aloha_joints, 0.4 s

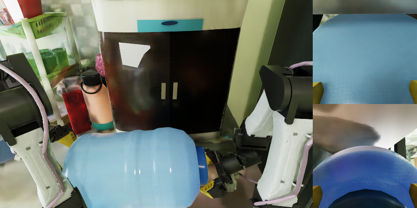R joints -5 101 31 -29 -56 76, 193 -109 100, -3 83 -55, -100 -6 -4, 94. L joints 45 91 61 -84 23 -42, 168 308 202, 2 -54 -84, 100 3 0, 94. Camera -243 -1 645, 85 6 -52, 5 -100 -3
[0.788, 1.584, 1.058, -1.464, 0.402, -0.729, 1.00, -0.086, 1.769, 0.542, -0.515, -0.976, 1.319, 1.00]

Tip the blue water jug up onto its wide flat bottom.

[0.763, 1.605, 1.043, -1.564, 0.485, -0.737, 1.00, -0.114, 1.627, 0.628, -0.854, -1.154, 1.266, 1.00]
